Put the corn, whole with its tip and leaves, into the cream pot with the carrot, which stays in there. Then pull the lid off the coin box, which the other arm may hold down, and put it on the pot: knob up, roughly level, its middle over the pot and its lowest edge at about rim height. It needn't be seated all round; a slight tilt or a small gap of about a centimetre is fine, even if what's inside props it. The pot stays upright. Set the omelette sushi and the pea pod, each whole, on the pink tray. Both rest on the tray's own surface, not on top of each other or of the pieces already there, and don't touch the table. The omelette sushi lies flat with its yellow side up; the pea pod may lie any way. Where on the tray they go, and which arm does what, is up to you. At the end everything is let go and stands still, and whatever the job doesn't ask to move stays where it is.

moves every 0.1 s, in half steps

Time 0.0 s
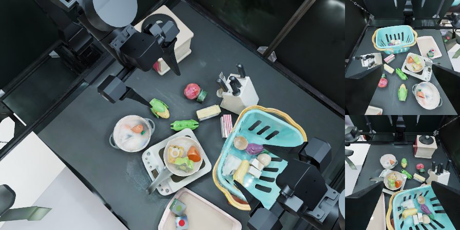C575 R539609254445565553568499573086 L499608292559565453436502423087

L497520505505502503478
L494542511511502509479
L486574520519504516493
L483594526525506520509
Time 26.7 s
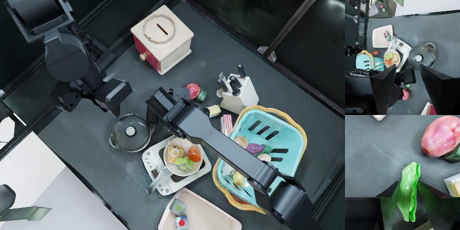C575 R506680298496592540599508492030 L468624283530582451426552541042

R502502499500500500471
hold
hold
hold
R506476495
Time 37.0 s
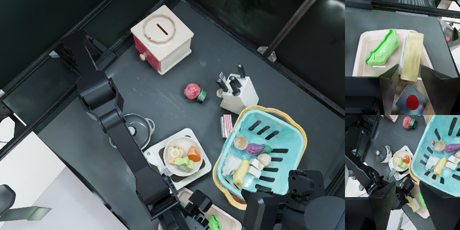C575 R542620239454582534586551494042 L521676206549568446434489426031

L500504500500500500511
L500502500500500500511
L500500500
L498482501
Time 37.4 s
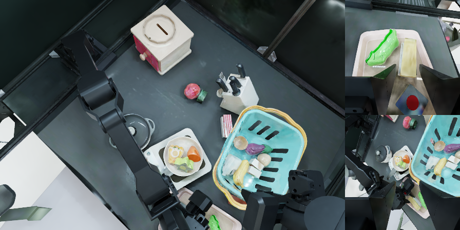C575 R542620239454582534586551494042 L521676206549568446434489426041

L500464503
L496446501
L493436501
L484438512502500499500
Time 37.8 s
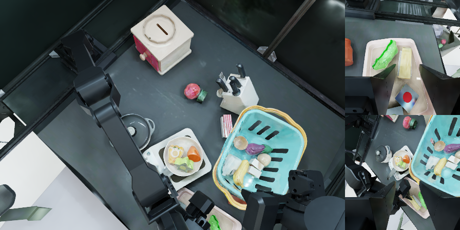C575 R542620239454582534586551494042 L520665206549568446433489426042

L477440522
L468448543
L464452560
L462464570
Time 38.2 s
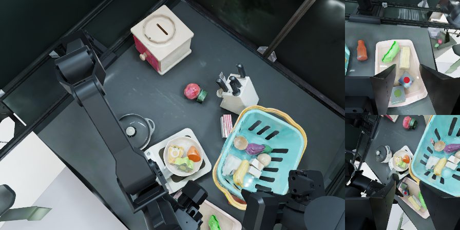C575 R542620239454582534586551494042 L514654215549568446433490426042

L462468570
L469476562500500503500
L472482550
L485490529
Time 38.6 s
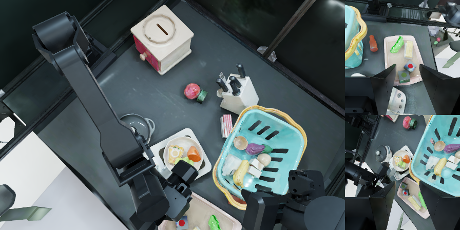C575 R542620239454582534586551494042 L508649226549568446434489426042

L495498510
hold
hold
hold
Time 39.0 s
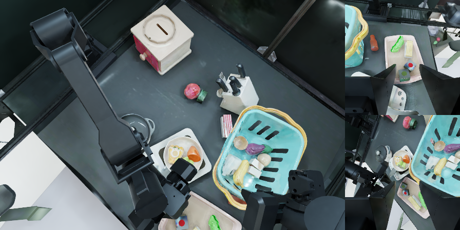C575 R542620239454582534586551494042 L508649227549568446434489426042

hold
hold
hold
hold
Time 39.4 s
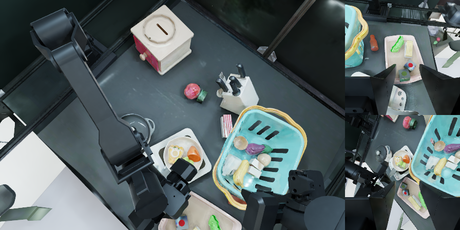C575 R542620239454582534586551494042 L508649227549568446434489426042

hold
hold
hold
hold
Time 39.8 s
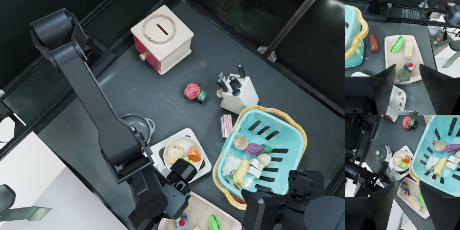C575 R542620239454582534586551494042 L508649227549568446434489426042

done
